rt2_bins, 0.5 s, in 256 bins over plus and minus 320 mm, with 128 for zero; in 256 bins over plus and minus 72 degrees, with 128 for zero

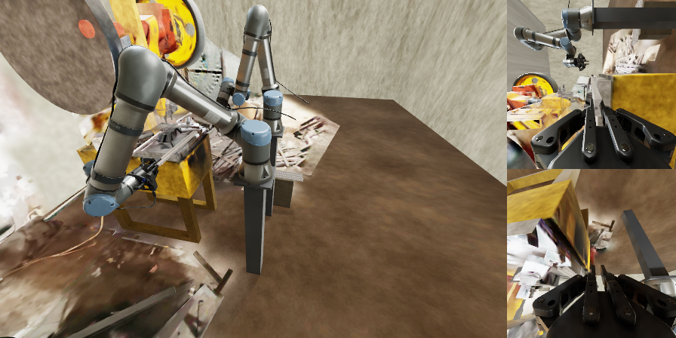R 343 -146 47, 11 70 -70, -99 15 0, 13. L 481 252 11, -6 -100 0, 0 0 -100, 12. Camera -141 956 527, 17 -81 -57, -98 -21 0

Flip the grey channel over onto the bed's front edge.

0 127 126 128 125 129 129 214 129 128 127 128 128 130 254
